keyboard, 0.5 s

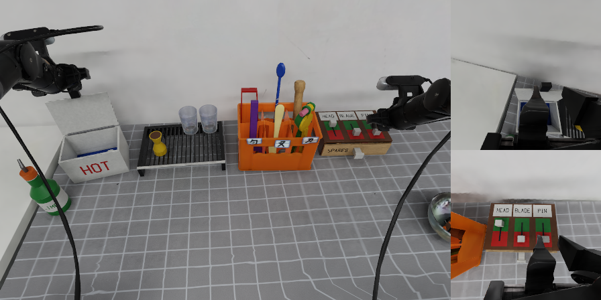R 391 489 513, -1 82 57, 100 0 0, 34. L -380 355 527, -18 70 69, 97 1 24, 44. Camera 589, -3 75 66, 100 3 0

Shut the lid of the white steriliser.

R> x1 L> a3 f12 w12
